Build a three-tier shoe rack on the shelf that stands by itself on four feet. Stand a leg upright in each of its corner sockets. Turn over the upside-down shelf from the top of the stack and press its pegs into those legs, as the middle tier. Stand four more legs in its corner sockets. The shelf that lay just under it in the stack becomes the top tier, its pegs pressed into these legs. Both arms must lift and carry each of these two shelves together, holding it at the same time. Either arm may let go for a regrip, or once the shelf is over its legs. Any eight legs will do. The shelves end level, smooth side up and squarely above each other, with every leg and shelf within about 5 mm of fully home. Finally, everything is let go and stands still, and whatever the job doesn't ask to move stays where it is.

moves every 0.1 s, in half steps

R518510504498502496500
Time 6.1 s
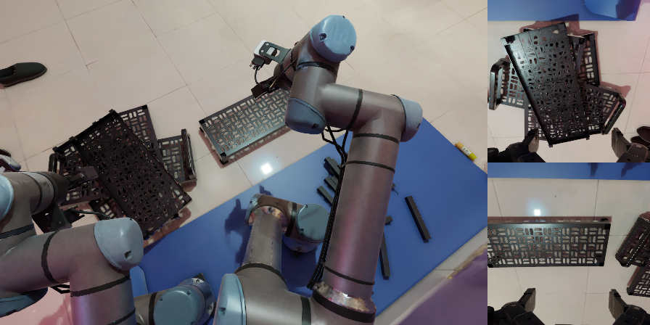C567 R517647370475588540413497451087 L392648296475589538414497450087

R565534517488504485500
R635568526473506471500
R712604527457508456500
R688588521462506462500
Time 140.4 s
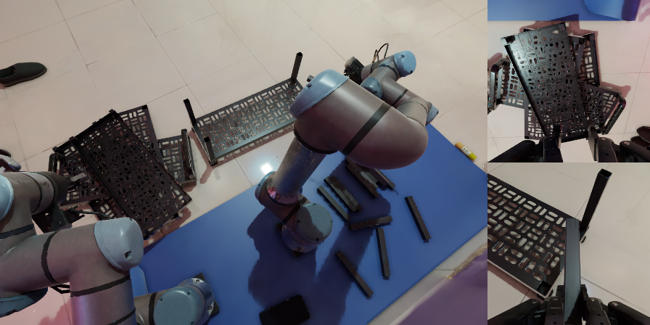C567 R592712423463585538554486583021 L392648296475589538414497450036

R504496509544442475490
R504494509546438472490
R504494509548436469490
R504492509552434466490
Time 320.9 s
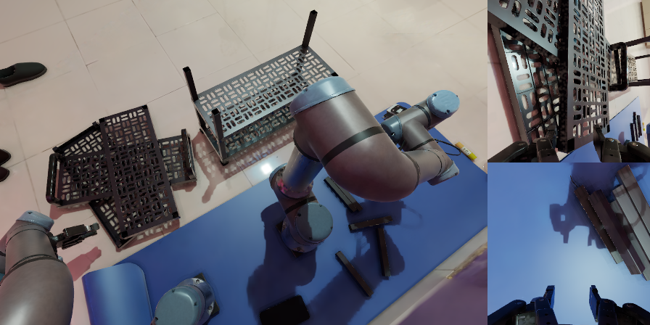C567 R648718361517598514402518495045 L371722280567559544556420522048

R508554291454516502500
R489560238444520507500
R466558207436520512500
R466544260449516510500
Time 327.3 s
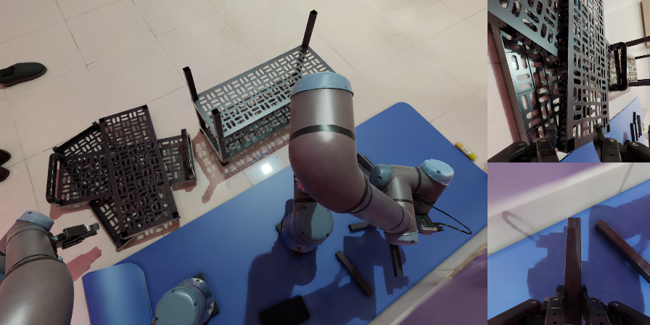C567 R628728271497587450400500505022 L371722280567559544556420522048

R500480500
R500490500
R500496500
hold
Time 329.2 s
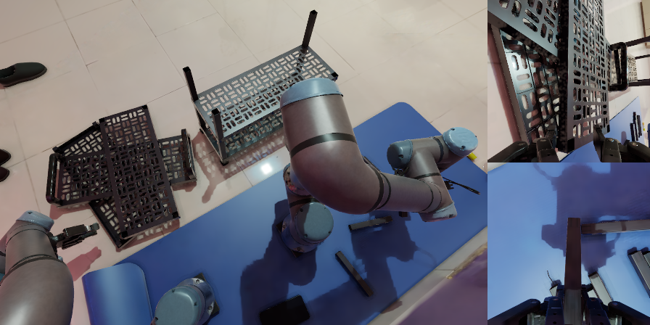C567 R644720323507600498401507488022 L371722280567559544556420522048

R491424756561476508490
R468402782568472512490
R468416728555478511490
R444394755561474515490
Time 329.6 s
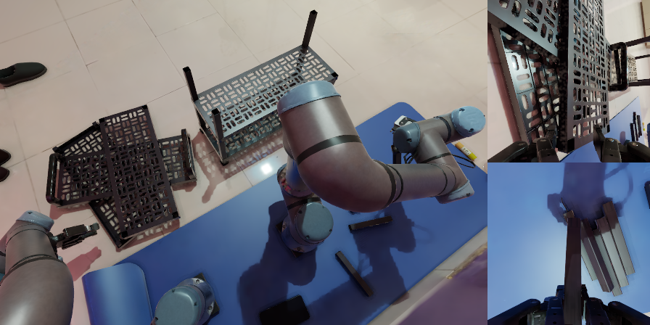C567 R642711354503597524402508480022 L371722280567559544556420522048

R453418685545480511490
R430394713552476516490
R407370732557472522490
R418390687547476520490
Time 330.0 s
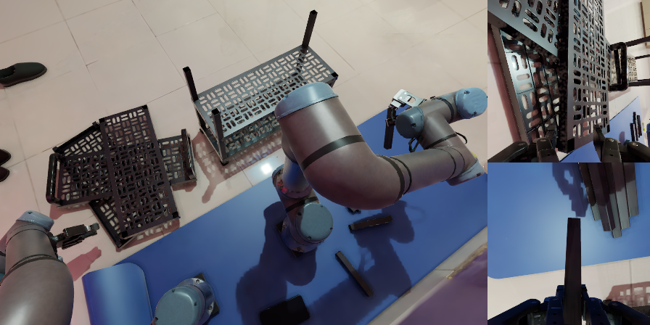C567 R634698380493589544404507472022 L371722280567559544556420522048

R398370700552474523490
R381358697552472526490
R403384654541478521490
R391374651542478524490
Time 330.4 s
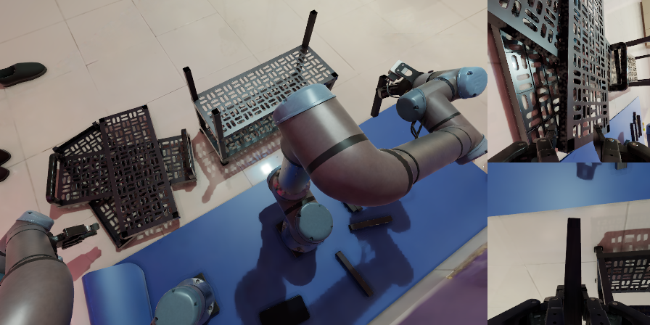C567 R624685400481579559407505464022 L371722280567559544556420522048

R390374639539478524490
R389374629536478525490
R398386611533480523490
R417412583524484518490
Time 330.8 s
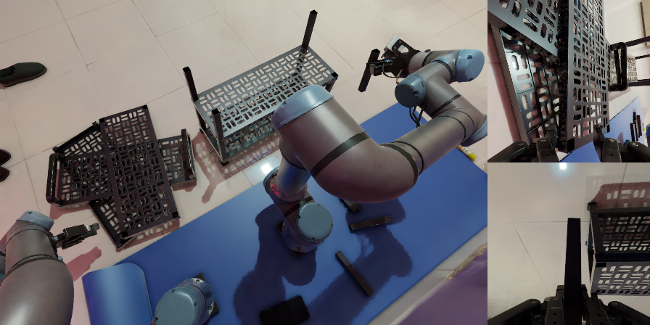C567 R611670416469566568410503456022 L371722280567559544556420522048

R445442553516490512490
R466466531509494508490
R480482516504496505490
R490492508
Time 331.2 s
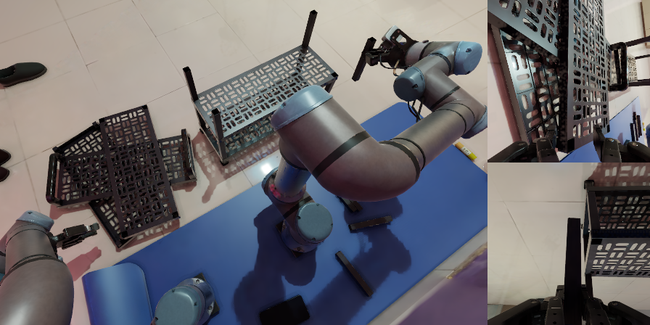C567 R605663423463560571412501453022 L371722280567559544556420522048

R495496504
R496498502
hold
hold
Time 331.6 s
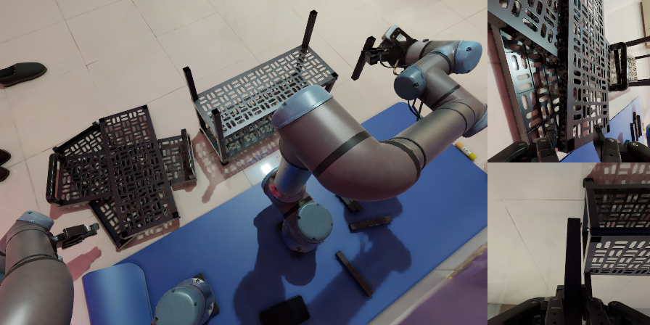C567 R604662423462560571412501452022 L371722280567559544556420522048

R494492525505496503490
R483476569517490511490
R478468592522486514490
R480470582519488512490
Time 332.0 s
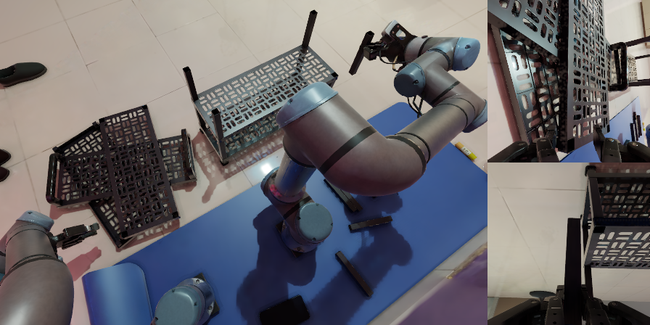C567 R603660429458555572414500449022 L371722280567559544556420522048

R484480559514492508490
R491488532508496505490
R497494517
R500498507
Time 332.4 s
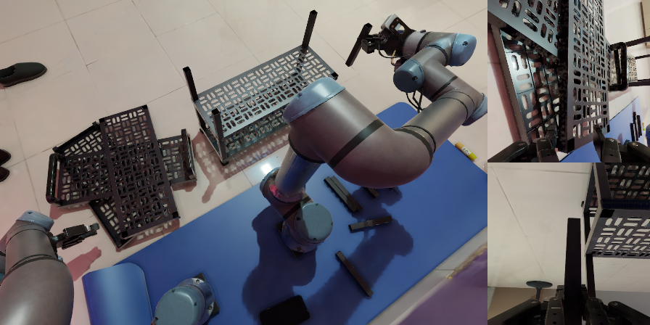C567 R601658435454550573415500447022 L371722280567559544556420522048

hold
hold
hold
hold
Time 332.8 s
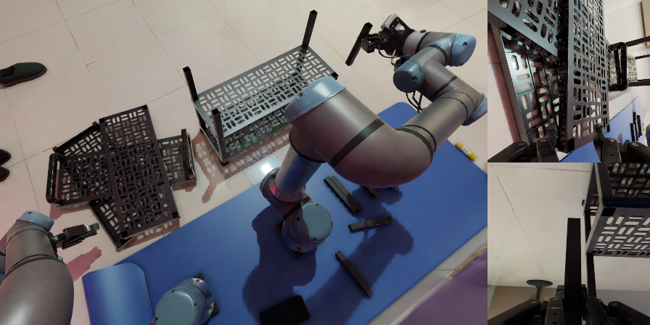C567 R601658435454550574415500447022 L371722280567559544556420522048

hold
R494506501492500502490
R480516509474500507490
R462528516451500514490
R442536518431500516490
R432536514424500516490
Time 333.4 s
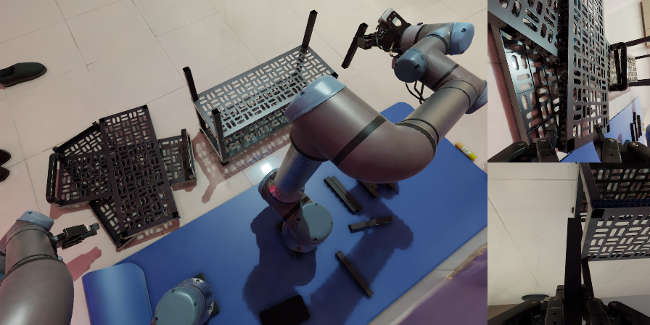C567 R598661437452559565415487448022 L371722280567559544556420522048

R436530507432500511490
R451520503451500507490
R469512500469500504490
R482506498483500501490
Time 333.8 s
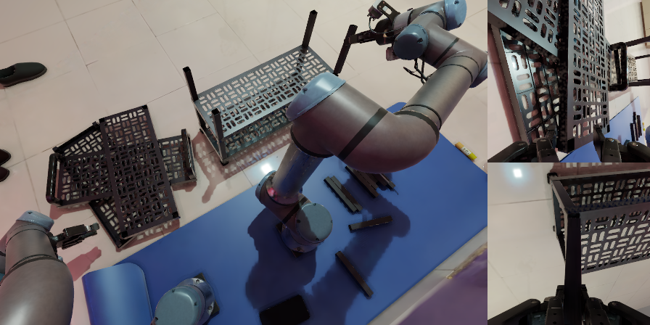C567 R592664437449570550416473453022 L371722280567559544556420522048

R491502499492500502490
R496500500
hold
hold
